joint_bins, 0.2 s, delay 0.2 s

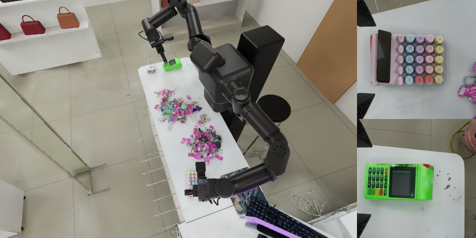R joints 139 -67 -119 -105 82 -80 -4, 91 -581 84, -27 2 -96, 10 99 -1, 100. L joints 102 86 89 -100 3 -18 -74, 319 456 66, -7 -16 -98, -92 38 0, 103. Camera 543 694 1226, -23 -51 -83, -91 41 0

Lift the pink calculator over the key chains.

128 128 128 128 128 128 128 247 129 128 128 128 128 128 128 255
